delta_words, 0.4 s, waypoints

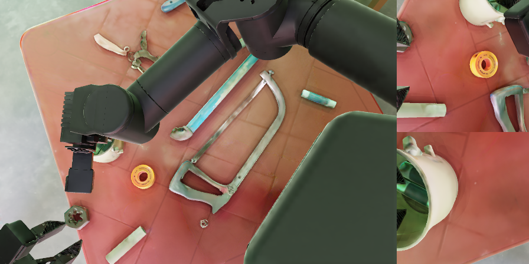R -251 753 209, -18 97 16, -98 -19 4, 28. L -265 690 -23, 35 86 37, 73 0 -68, 46. Camera 836, 0 96 28, 100 0 0

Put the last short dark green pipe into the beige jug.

R right 15 up 48 near 4 tipnear 1 cw 1 tipleft 1 L right 0 tipaway 0 close 1
